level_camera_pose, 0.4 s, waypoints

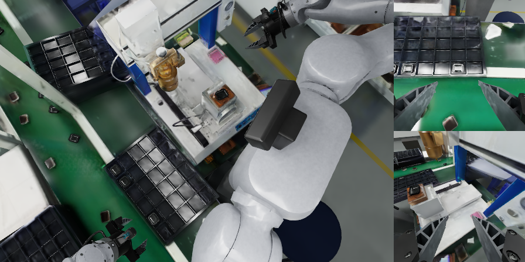R 176 784 544, -71 70 -8, -14 -3 99, 46. L -205 933 -98, 31 91 27, 66 0 -75, 81. Camera 1010, 0 96 27, 100 0 0
R544696386429570492486497599046 L449733225531591527566500425081

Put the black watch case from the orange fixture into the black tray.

R533697359441579481467499594046 L447731224531591527566500425083
